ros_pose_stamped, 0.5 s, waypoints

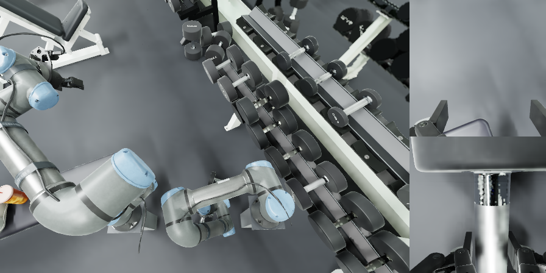R 49 -38 53, 0 0 -100, -28 -96 0, 39. L 469 518 920, 46 -1 -89, 3 -100 2, 87. Camera -123 -35 1574, 47 -1 -88, -2 -100 0
right_pose: {position: {x: 0.0488, y: -0.0376, z: 0.0534}, orientation: {x: 0.990, y: -0.143, z: 0.002, w: 0.001}}
right_gripper: {position: 0.0394}
left_pose: {position: {x: 0.4693, y: 0.5184, z: 0.9202}, orientation: {x: 0.972, y: 0.018, z: 0.234, w: 0.007}}
left_gripper: {position: 0.0874}

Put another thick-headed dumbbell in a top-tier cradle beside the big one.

right_pose: {position: {x: 0.0480, y: -0.0397, z: 0.0475}, orientation: {x: 0.990, y: -0.142, z: 0.002, w: 0.001}}
right_gripper: {position: 0.0390}
left_pose: {position: {x: 0.4693, y: 0.5184, z: 0.9201}, orientation: {x: 0.972, y: 0.018, z: 0.234, w: 0.007}}
left_gripper: {position: 0.0875}
